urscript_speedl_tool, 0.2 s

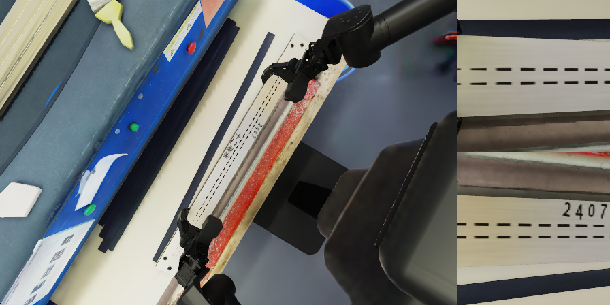R 159 818 261, -37 92 -13, -83 -26 50, 94. L -114 837 -187, -5 92 38, 83 25 -50, 78. Camera 861, 0 100 5, 100 0 0

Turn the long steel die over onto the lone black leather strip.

speedl(in_tool([-0.033, -0.002, 0.033, 0.00, 0.00, 0.00]), a=5) # right
rq_move(1) # right
speedl(in_tool([0.000, 0.000, 0.000, 0.00, 0.00, 0.00]), a=5) # left
rq_move(155) # left
